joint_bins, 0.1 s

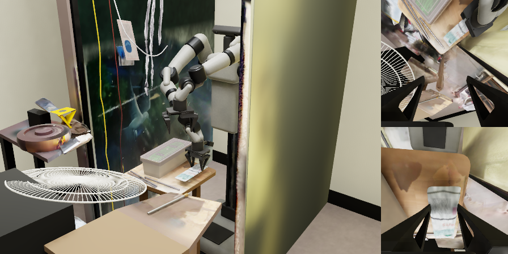R joints -58 0 -86 -71 -40 -24 -63, 363 114 42, 0 -1 -100, -9 100 -1, 55. L joints -95 25 -96 -52 19 -19 -72, 533 164 285, -1 0 -100, -83 55 0, 89. Camera 1645 1198 853, -71 -62 -34, -66 75 0

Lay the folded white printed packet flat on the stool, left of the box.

130 126 128 131 126 127 129 39 128 128 128 128 128 128 128 249
